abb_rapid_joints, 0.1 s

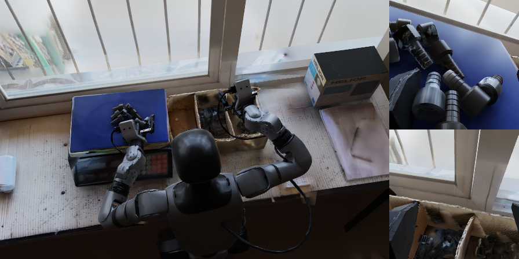R joints -29 -66 0 -27 92 39 -35, 368 -186 238, 94 15 -31, 15 -99 -2, 80. L joints -19 49 -18 -22 -69 12 29, 369 139 143, 96 -21 -18, -14 -93 34, 80. Camera -373 104 1319, 49 -11 -86, -21 -98 0
T_ROB_R: MoveAbsJ [-29.1,-66.1,-0.4,-26.9,91.9,39.1,-35.0], vmax, fine, tool0;
T_ROB_R: g_MoveTo 79.6;
T_ROB_L: MoveAbsJ [-18.8,49.1,-17.7,-21.8,-69.4,11.7,28.6], vmax, fine, tool0;
T_ROB_L: g_MoveTo 79.8;

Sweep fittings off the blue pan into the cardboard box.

T_ROB_R: g_MoveTo 79.8;
T_ROB_L: MoveAbsJ [-21.4,44.4,-23.2,-24.2,-66.1,13.2,33.3], vmax, fine, tool0;
